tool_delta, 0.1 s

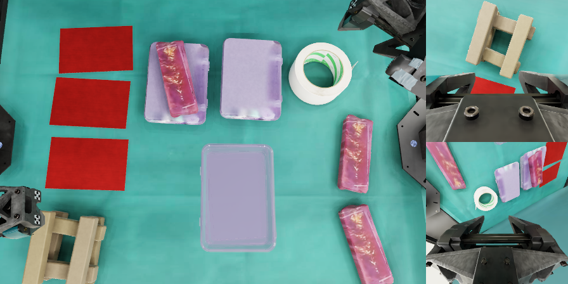R 232 470 257, -31 93 17, -88 -35 31, 65. L -261 520 -14, 20 97 -15, -96 16 -21, 56. Camera 680, 3 98 21, 100 -3 0

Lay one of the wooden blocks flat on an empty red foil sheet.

R485502503514502486500 L515511507489491516495
